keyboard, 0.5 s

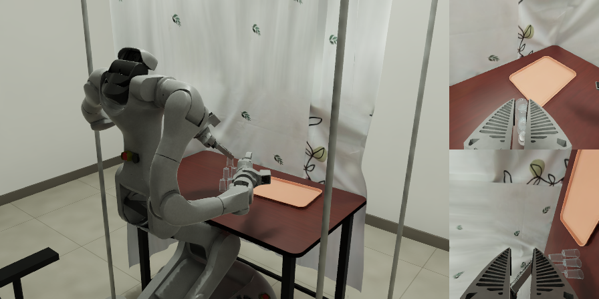R 102 682 1742, 13 1 99, 0 100 -1, 43. L 23 721 1898, 70 69 19, 26 0 -96, 24. Camera 890, 0 34 94, 100 0 0

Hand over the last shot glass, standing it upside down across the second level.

L> f6 s1 x1
